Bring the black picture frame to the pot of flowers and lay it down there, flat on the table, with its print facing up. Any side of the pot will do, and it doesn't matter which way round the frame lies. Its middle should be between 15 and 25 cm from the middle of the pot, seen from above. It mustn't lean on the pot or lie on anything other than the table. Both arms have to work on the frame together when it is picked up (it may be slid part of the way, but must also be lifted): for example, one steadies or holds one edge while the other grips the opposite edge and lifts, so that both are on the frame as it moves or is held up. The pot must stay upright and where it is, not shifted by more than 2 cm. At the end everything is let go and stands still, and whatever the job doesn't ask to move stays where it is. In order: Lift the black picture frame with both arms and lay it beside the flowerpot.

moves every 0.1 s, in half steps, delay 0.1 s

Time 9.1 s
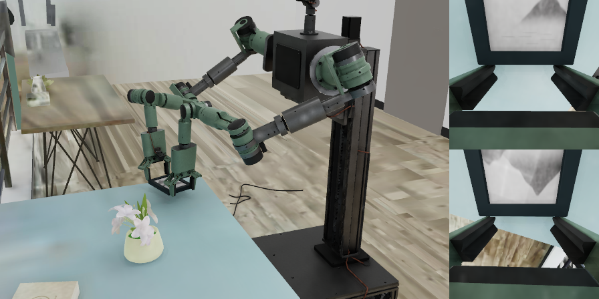C520 R435712728508599492422501438077e465651799 L462712695493599510578499562077e514626624 E500548

R503472497 L494472504
R503472497 L494470504
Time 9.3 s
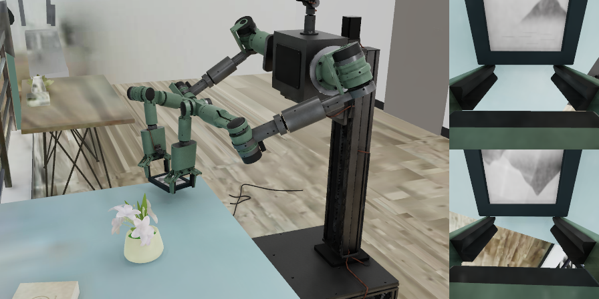C520 R435710728508599492422501438077e465650799 L462710695493599510578499562077e513625624 E500548

R504472495 L496470505
R504482495 L496482505
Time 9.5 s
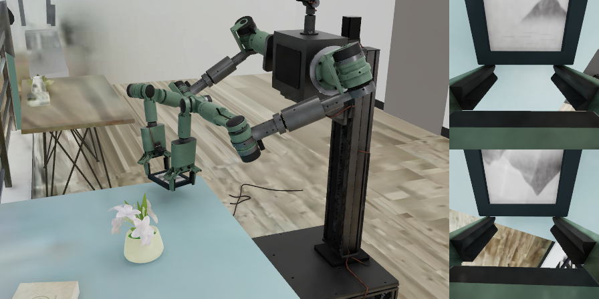C520 R435706728508599492422501438077e464649798 L462707695493599510578499562077e512624623 E500548

R504494495 L497492503e495488496
R504498495 L497496503e497490497
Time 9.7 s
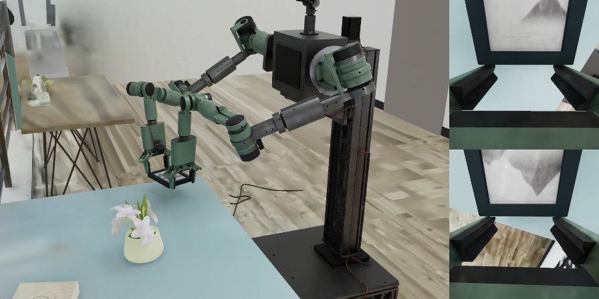C520 R435706728508599492422501438077e463649798 L462706695493599510578499562077e512623623 E500548

R503498497 L494498504
R503498497 L496498505
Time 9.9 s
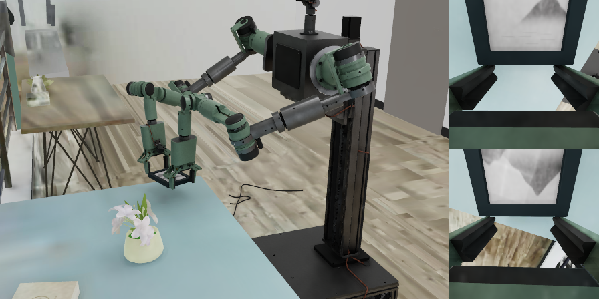C520 R435706728508599492421501438077e463649798 L462706695493599510578499562077e512622623 E500548

R504498495 L496498505
R504498495e508506496 L496498505
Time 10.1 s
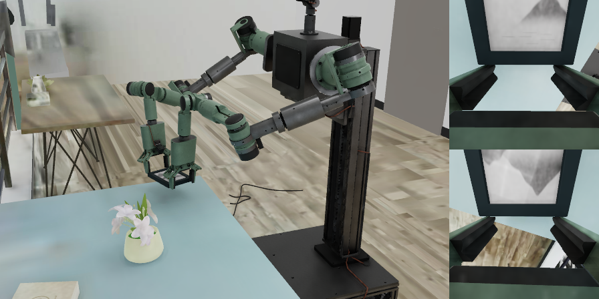C520 R435706728508599492421501438077e464649798 L462706695493599510578499562077e512622623 E500548

R503498497 L496498505
R506500496 L496498505
